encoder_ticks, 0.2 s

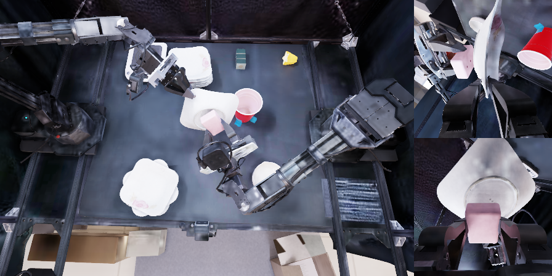R joints 36 25 1 -76 101 93, -66 -30 231, 93 35 -12, -36 83 -43, 35. L joints 22 -9 24 -58 52 -141, 10 36 262, -46 -68 -56, 82 -9 -56, 7. Camera -314 -22 805, 35 2 -94, 3 -100 -1
2456,2338,2056,1181,3192,3111,35,2295,1943,2317,1393,2644,442,7

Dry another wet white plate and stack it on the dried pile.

2449,2360,2041,1176,3181,3113,0,2321,1935,2339,1362,2641,412,0
